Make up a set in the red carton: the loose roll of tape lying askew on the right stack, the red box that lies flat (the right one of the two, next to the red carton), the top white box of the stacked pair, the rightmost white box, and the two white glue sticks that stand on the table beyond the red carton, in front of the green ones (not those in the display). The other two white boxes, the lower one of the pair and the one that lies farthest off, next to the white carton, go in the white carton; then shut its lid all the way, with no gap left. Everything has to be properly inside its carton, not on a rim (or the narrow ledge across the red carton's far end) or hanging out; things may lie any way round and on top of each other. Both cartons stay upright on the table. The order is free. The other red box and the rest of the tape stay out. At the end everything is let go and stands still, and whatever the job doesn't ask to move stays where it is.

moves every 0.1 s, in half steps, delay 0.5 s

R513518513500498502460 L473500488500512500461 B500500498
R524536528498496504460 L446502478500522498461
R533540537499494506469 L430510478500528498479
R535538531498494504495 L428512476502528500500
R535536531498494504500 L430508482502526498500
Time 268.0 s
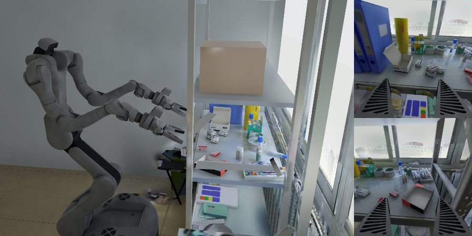C520 R510669635591541494493502400119e354651657 L515674748589546494493499400119e359653773 E500530

R535538533498494504500 L430506480500528498500
R524518520 L430508480502528498500
R511500507 L432506480502526498500
R504494502 L436504479500524498500
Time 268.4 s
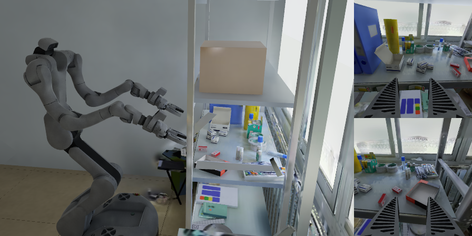C520 R515678641589545497496502400070e357649658 L504674743587544477475499403078e351654781 E500530

R504494502 L446504482500522498500
R504494502 L457504486502518498500
R502496502 L475502494502510500500
L479500494500508500500
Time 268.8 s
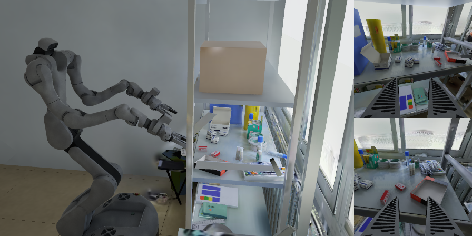C520 R518684645588547499498501400070e360646658 L490675738582543461457499410078e342653791 E500530

L477498492498508498500
L477498492500508498500
L481500494500508500500
L485498493500508500500
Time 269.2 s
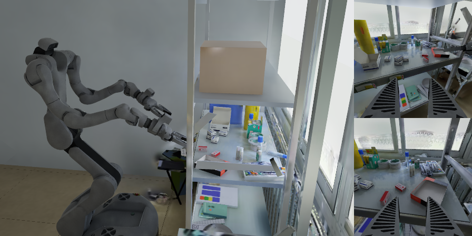C520 R519683645588547499498501400070e360646658 L482676735577543452447500415078e337652797 E500530

L488498495500506498500
L488500497500506500500
L486502495
L490500497500504500500
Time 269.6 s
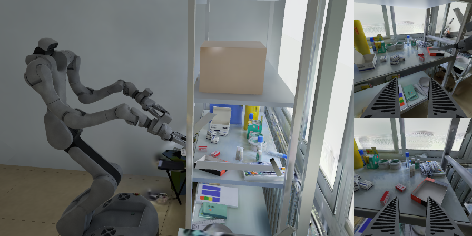C520 R519683645588547499498501400070e360646658 L478676733574542448442500418078e335651799 E500530

L494500499
hold
hold
hold
